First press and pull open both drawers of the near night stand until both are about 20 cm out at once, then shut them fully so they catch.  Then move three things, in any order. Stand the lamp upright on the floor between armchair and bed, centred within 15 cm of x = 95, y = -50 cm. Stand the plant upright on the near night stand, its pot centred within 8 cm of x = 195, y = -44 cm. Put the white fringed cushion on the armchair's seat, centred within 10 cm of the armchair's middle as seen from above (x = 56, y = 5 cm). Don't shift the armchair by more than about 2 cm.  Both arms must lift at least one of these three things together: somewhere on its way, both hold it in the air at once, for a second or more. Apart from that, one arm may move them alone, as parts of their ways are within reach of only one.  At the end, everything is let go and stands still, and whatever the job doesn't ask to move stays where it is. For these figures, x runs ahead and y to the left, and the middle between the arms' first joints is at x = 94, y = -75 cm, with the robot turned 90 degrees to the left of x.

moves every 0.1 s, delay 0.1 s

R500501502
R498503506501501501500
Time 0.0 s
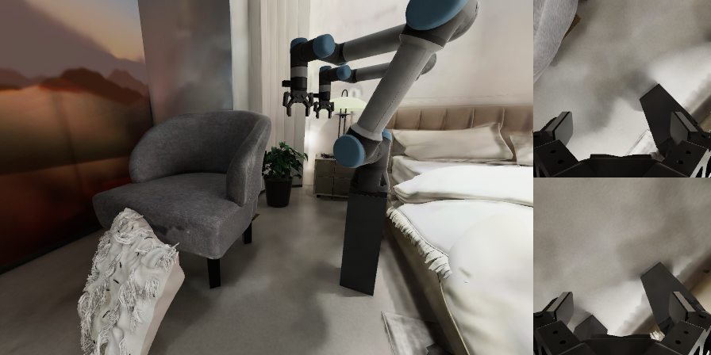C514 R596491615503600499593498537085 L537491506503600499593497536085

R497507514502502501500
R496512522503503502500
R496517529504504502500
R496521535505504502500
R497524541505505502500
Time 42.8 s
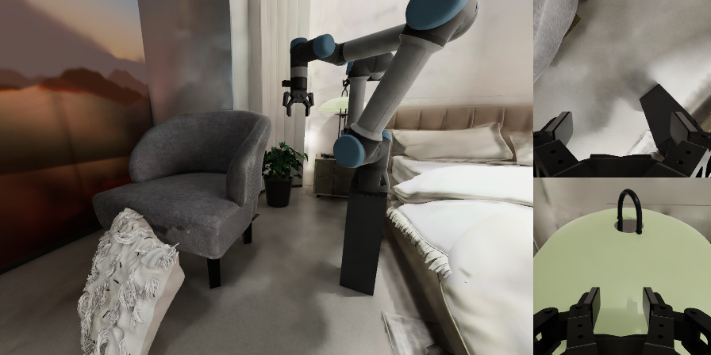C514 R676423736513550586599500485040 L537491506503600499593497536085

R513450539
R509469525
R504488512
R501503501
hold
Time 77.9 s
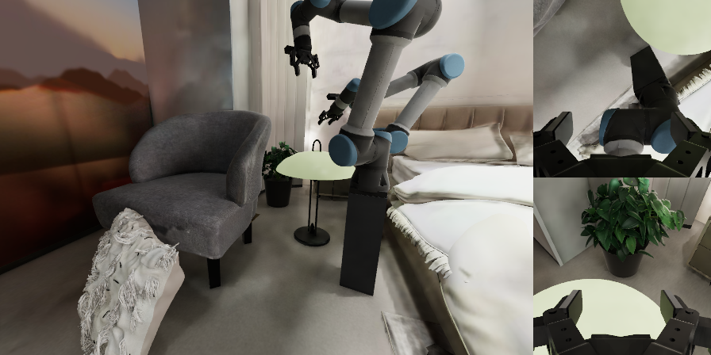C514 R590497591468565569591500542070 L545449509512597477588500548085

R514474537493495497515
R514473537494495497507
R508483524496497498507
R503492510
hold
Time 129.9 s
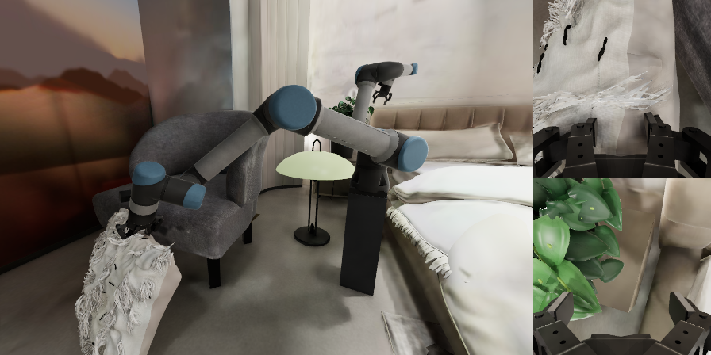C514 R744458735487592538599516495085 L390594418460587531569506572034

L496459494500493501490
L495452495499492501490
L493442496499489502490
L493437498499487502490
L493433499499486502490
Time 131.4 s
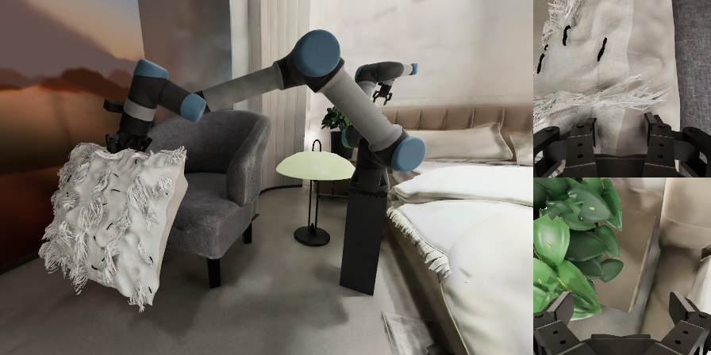C514 R744458735487592538599516495085 L387525421453587512537508593034

L501430526
L503433531
L505434534
L506436538
L507436539
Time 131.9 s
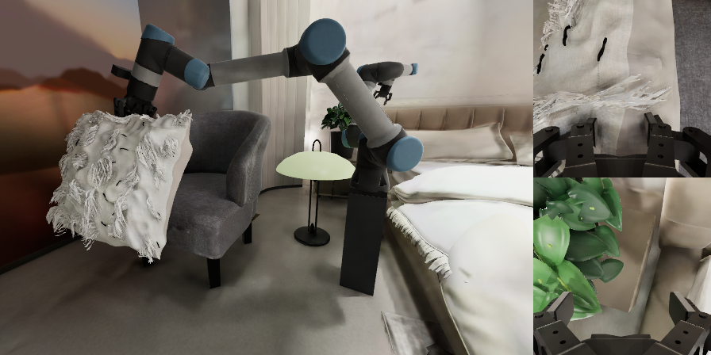C514 R744458735487592538599516495085 L389501434453587510535508593034

L507436539
L507436538
L507436539
L508437539
L506455525
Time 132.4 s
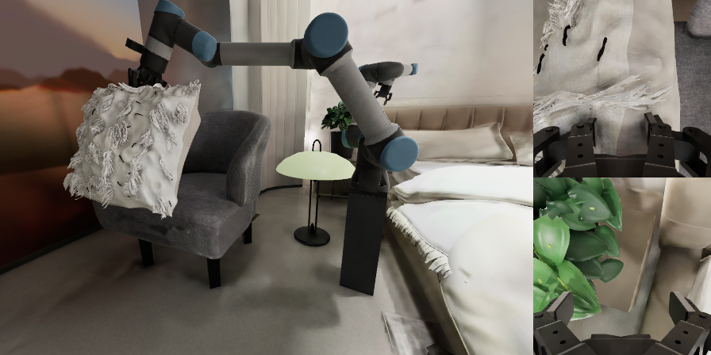C514 R744458735487592538599516495085 L392478451452587510535508593034

L503473510
L501487500
L501488499
L501489499
L501489499
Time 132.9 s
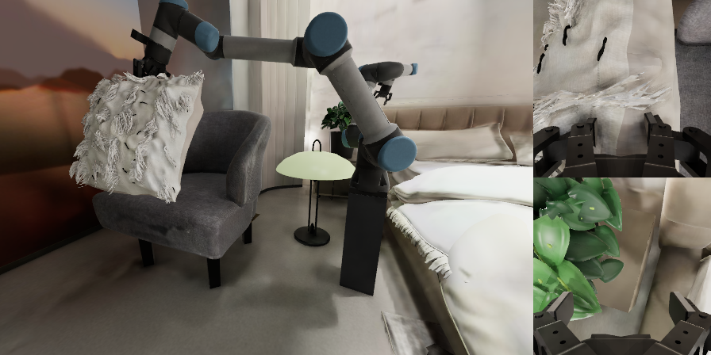C514 R744458735487592538599516495085 L393471456452587510535508593034

L501489499
L501489499
L501491499
L500494499
L500496499
L500498500
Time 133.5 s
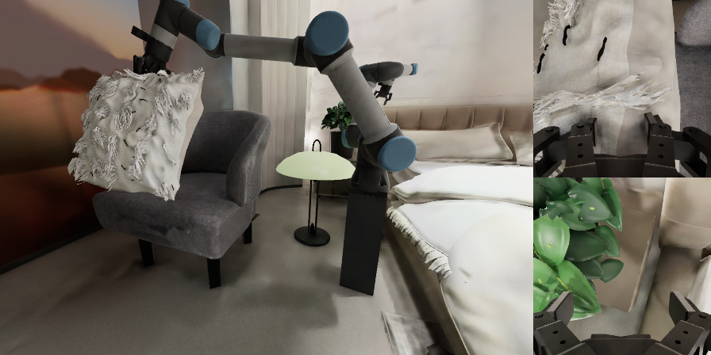C514 R744458735487592538599516495085 L393469456451587510535509593034

hold
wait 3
L500503513
L501510549498500499490
L507520597496500499490
L517527639494500499490
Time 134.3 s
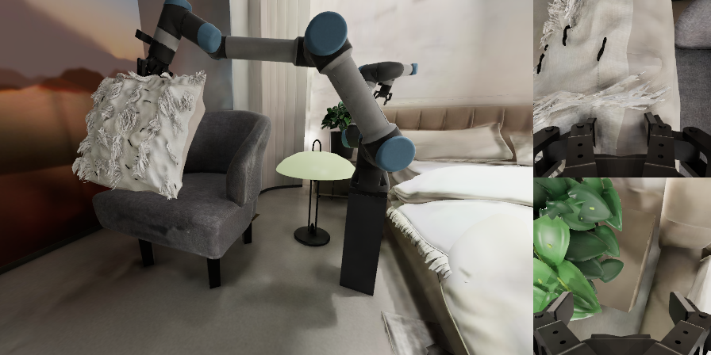C514 R744458735487592538599516495085 L393471466451587509535510593034

L515519599496500500490
L525519606496500501490
L537520615495500502490
L534518603496500502472
L536514587496500503478
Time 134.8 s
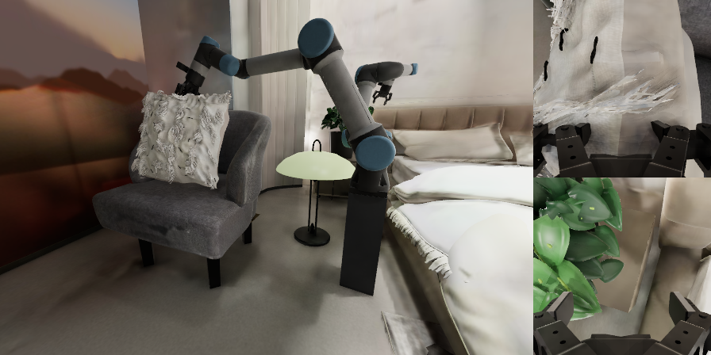C514 R744458735487592538599516495085 L406481519450587502535518592021

L535512573497500504480
L538512575497501504481
L518506534499501502481
L505502509
hold
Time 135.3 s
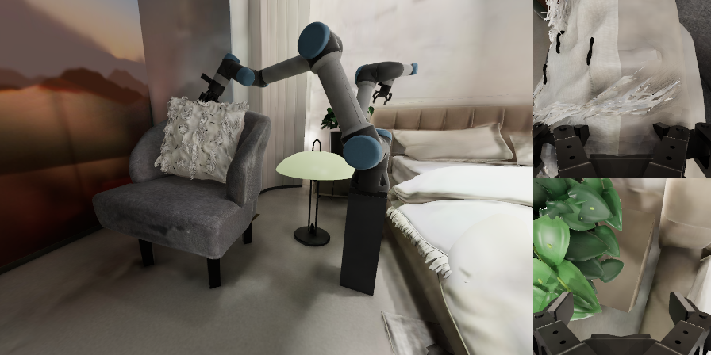C514 R744458735487592538599516495085 L418484545446584499535523591018

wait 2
L501502500
L501503500
L500504500
L500504501
L500504501
L500506500
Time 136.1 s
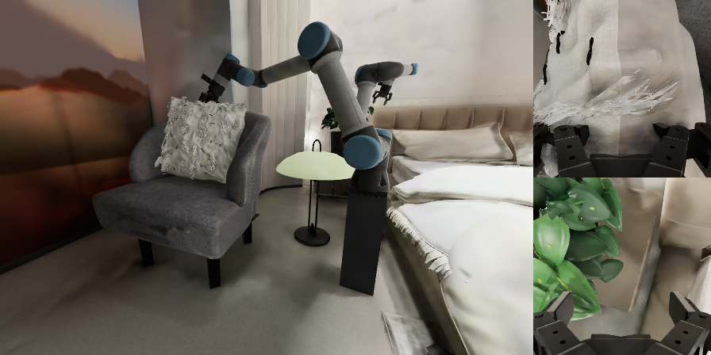C514 R744458735487592538599516495085 L418485545446584500535523591018

L500506500
L500507500
L500506500
L500507500
L500507500
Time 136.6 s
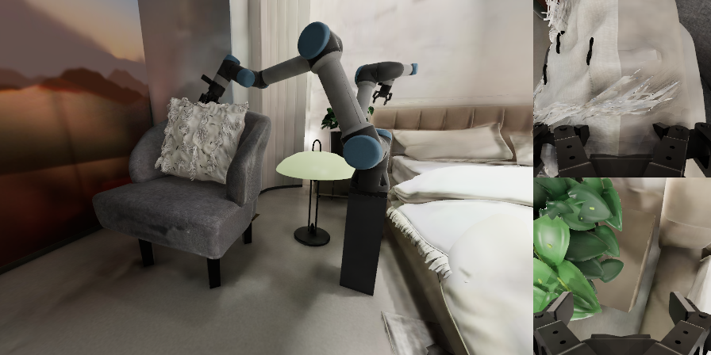C514 R744458735487592538599516495085 L419486545446584500535523591018

L500507500
L500507500
L500508500
L500508501
L499508501
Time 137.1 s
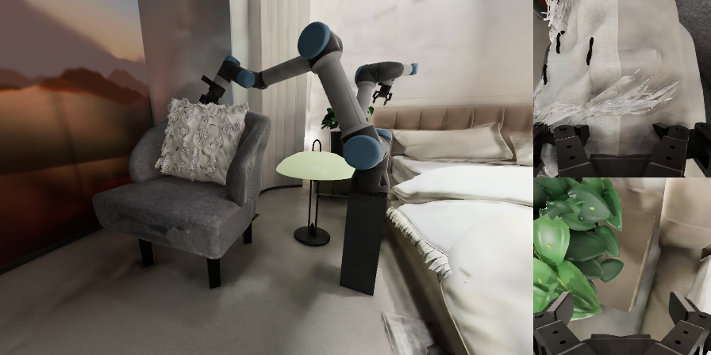C514 R744458735487592538599516495085 L419487545446584500535523591018

L499508501
L500509500
L500509500
L500509500
L499508500
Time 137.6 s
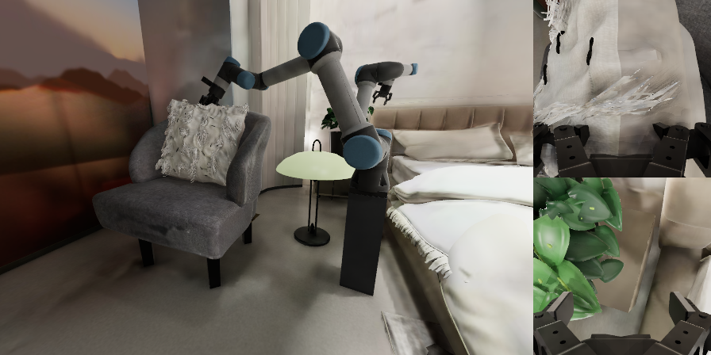C514 R744458735487592538599516495085 L419488545446584500535523591018

L500508500
L500509500
L500509500
L500509500
L500510500
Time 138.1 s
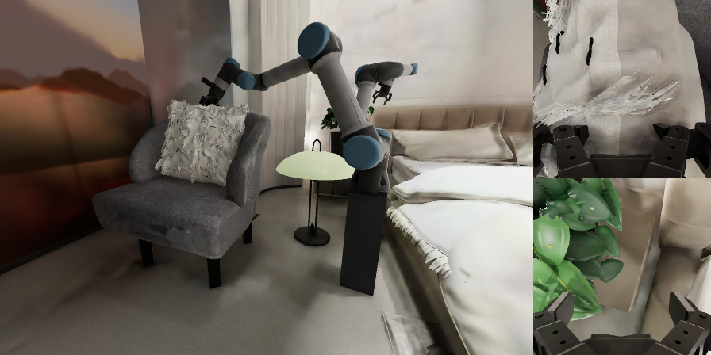C514 R744458735487592538599516495085 L419489545446584500534522591017

L500511500
L500511500
L500500500500500500490
hold
hold
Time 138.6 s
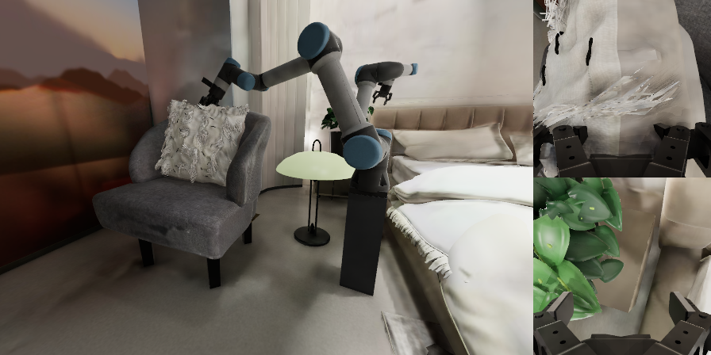C514 R744458735487592538599516495085 L418489545445584500534522591017

L500505500
L500505500
L500504500
L500503500
L500502500
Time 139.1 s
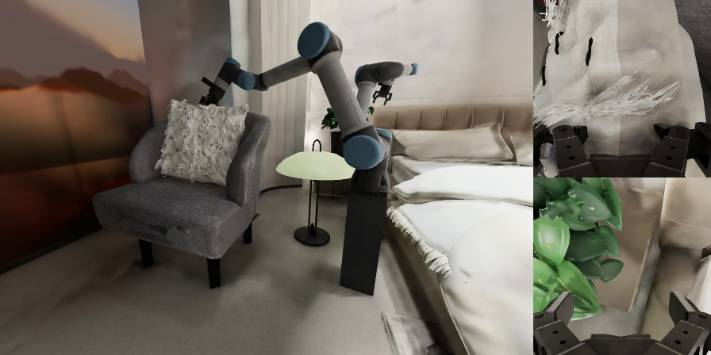C514 R744458735487592538599516495085 L418488545445584500534522591017

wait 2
L500497499494500501490
L499493497487500502490
L499493497487500502490
L498496497492500502490
L499499498497500502490
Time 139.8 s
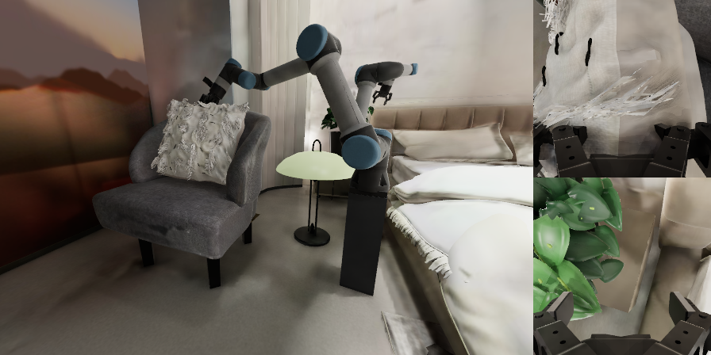C514 R744458735487592538599516495085 L418487544444582490534534588016

L499499498497500502490
L499499498497500502490
L499498498497500501490
L499499498497500501490
L499499498497500501490
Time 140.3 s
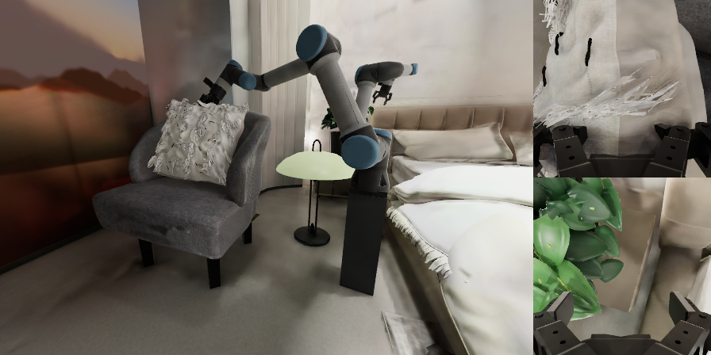C514 R744458735487592538599516495085 L418488543442580486533539586016

L499499498496500502490
L499499498496500502490
L499500499497500502490
hold
hold
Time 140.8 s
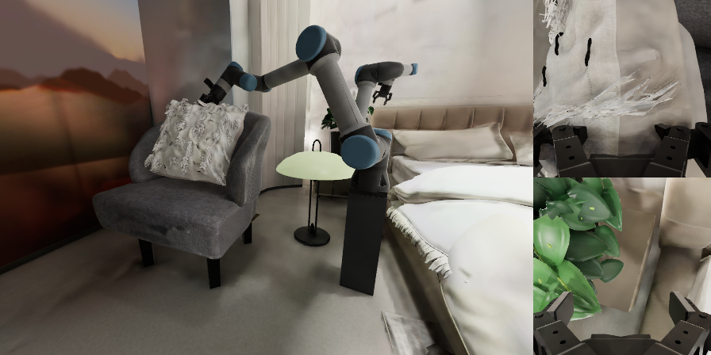C514 R744458735487592538599516495085 L418488542441578482532544584016

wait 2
L500500501
L501501501
L501502502
L501502502
L500501502
L500501502
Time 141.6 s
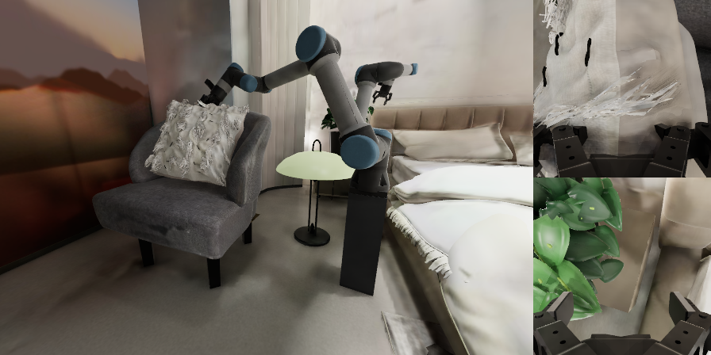C514 R744458735487592538599516495085 L418488542440578482532544584016

hold
L501501502
hold
L501501502
L500501501
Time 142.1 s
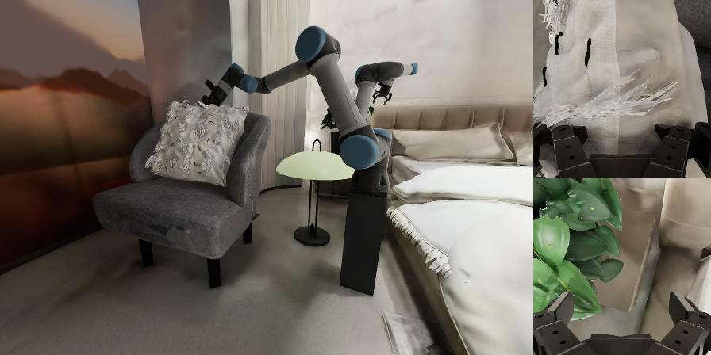C514 R744458735487592538599516495085 L418489543440578482532544584016

L500501502
L500502502
L501501502
L500501501
L500501500
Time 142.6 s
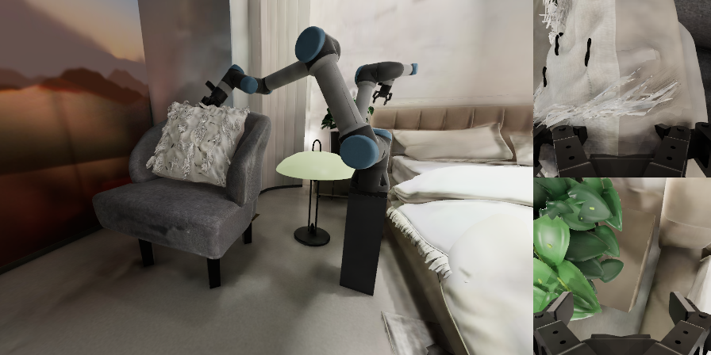C514 R744458735487592538599516495085 L418490544440578482532544584016

L500502500
L500502500
L500502500
L500501499
L500502499
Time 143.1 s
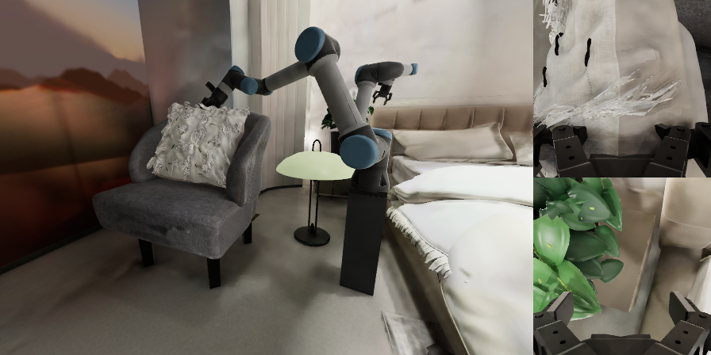C514 R744458735487592538599516495085 L419491544440578482532544584016

L500502499
L499502500
L499502500
L499502500
L500501499
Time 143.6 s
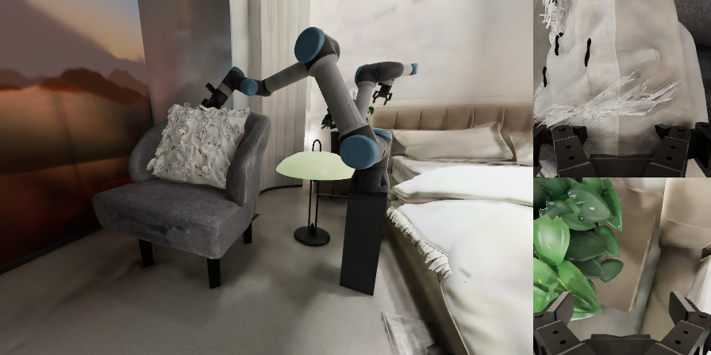C514 R744458735487592538599516495085 L418493544440578482532544584016

L500501499
L500502499
L500501500
L500502499
L500502499
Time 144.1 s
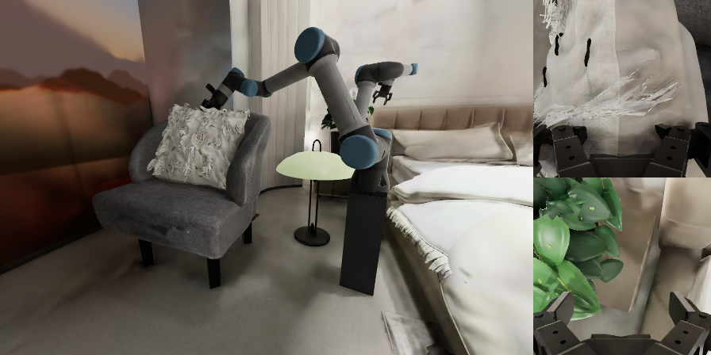C514 R744458735487592538599516495085 L419494544440578482532544584016

L500503499
L500500500
hold
hold
hold
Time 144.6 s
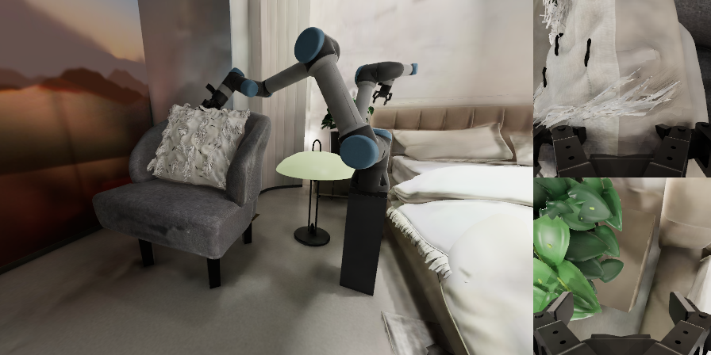C514 R744458735488592538599516495085 L419494544440578482532544584015

hold
L502503505
L503506509499500499490
L505509513498499499490
L505510514
L506510514498499499490
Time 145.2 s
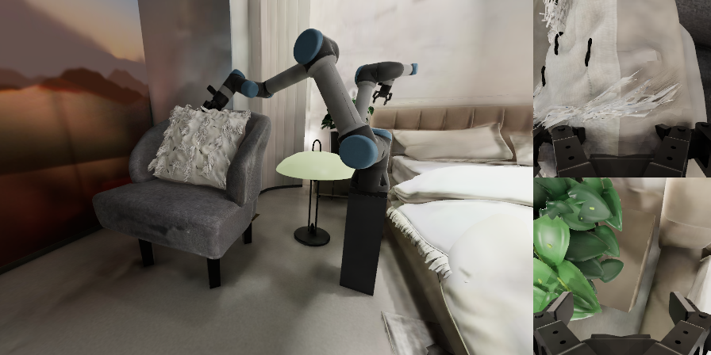C514 R744458735488592538599516495085 L420495547440578480531545584015

L505511514
L505512513498499498490
L505513514498499498490
L506513514497499498490
L506513513498499498490
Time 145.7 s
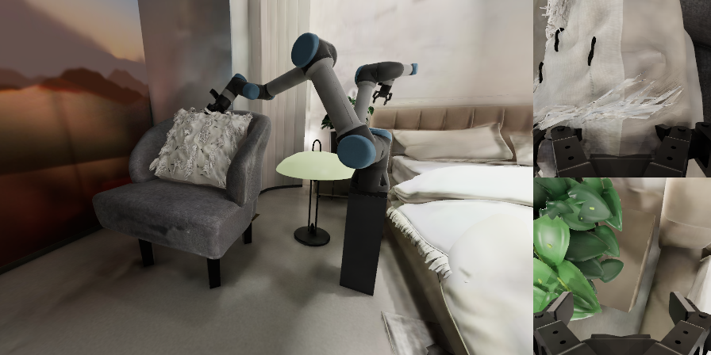C514 R744458735488592538599516495085 L422499553441578477531547583015

L506513512498499498490
L505514511498499498490
L505515512497499498490
L505515512498499498490
L505514511498499498490
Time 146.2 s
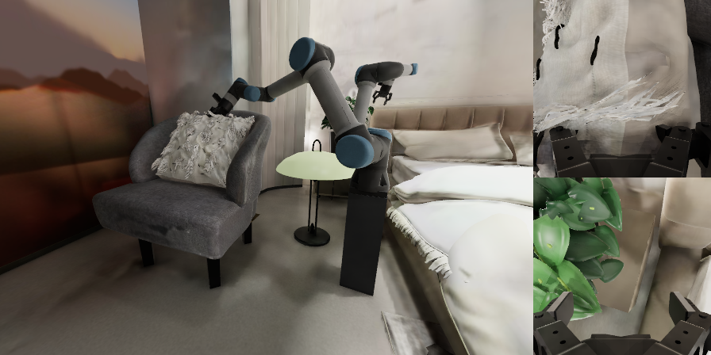C514 R744458735488592538599516495085 L424502558442578474530549582015

L504511506499499498540
L502508502499499498540
L501506500500500498540
L501505499499500499538
L501505499500500499526
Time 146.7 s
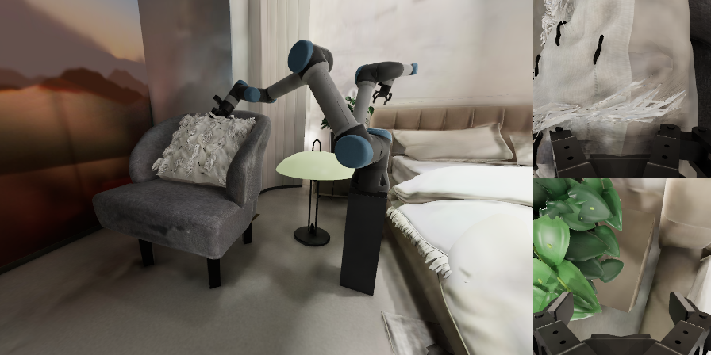C514 R744458735488592538599516495085 L425504561444578473530550581043

L500504498499500499515
L500504498
L500504497
L500504498
L500503498
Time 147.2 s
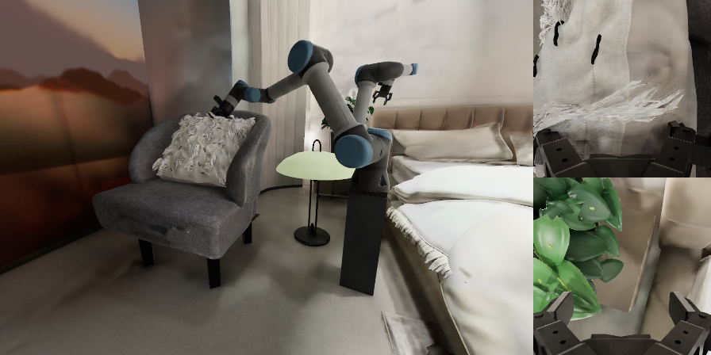C514 R744458735488592538599516495085 L425505562444578473531550581064

L500503498
L500503498
L500503498
L500503498
L503499499
L507494501
L515482505
L521472509
L524461509502499500500
L524455507503500500500
L522447500507500500507
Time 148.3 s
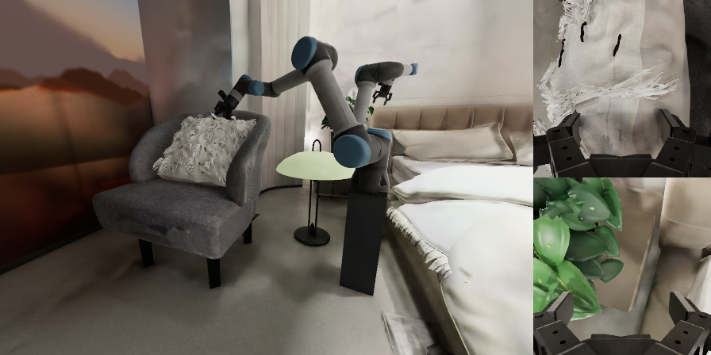C514 R744458735488592538599516495085 L431497564445579472531550581064

L521443495509501499507
L518439488512501498513
L517436485513501498507
L515434482515501498513
L515434482515501498507
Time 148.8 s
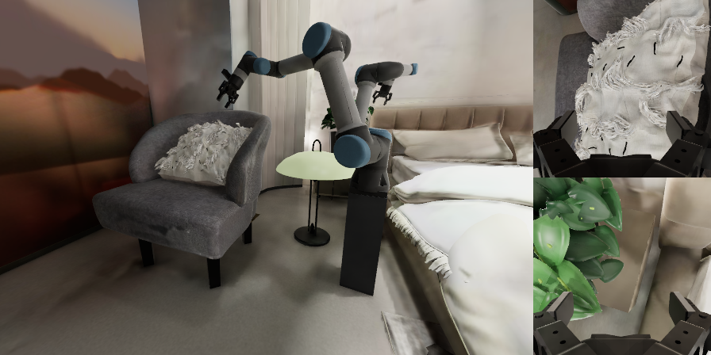C514 R744458735488592538599516495085 L441470561447583486533536587078

L510457487510501498506
L505479494504500499500
L501497498
L500497498
hold
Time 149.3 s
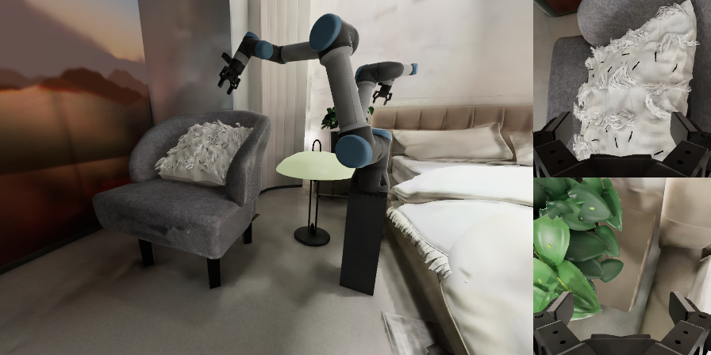C514 R744458735488592538599516495085 L444457557448585495534526590085

L501498499
hold
hold
hold
hold
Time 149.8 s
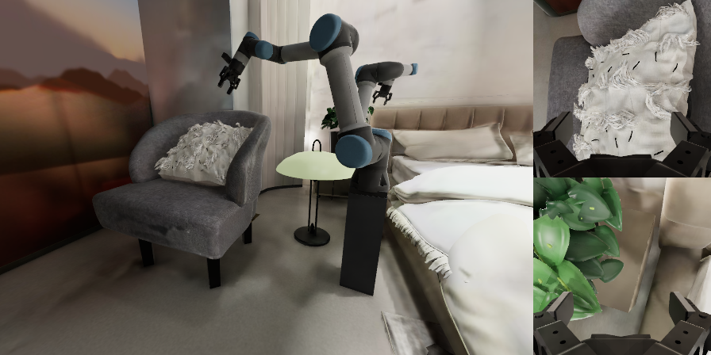C514 R744458735488592538599516495085 L444457557448585495534526590085

hold
hold
hold
hold
hold
